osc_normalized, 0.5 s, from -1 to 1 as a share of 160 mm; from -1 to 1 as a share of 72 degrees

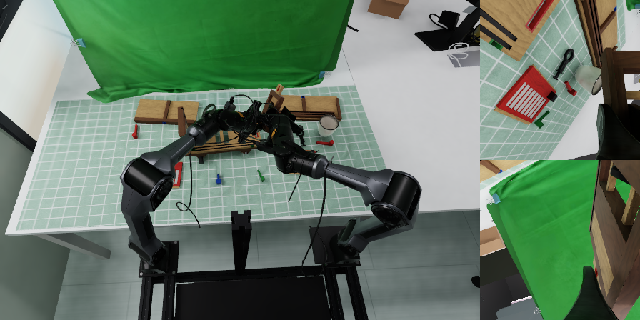R 368 -99 280, 95 -6 -31, 17 92 34, 38. L 375 -58 198, 38 -65 -65, 58 -38 72, 14. Camera -170 45 951, 48 -3 -88, -5 -100 1

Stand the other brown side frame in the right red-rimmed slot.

[-0.002, 0.001, -0.004, 0.000, 0.000, 0.000, 0.22, 0.000, 0.000, 0.000, 0.000, 0.000, 0.000, 1.00]
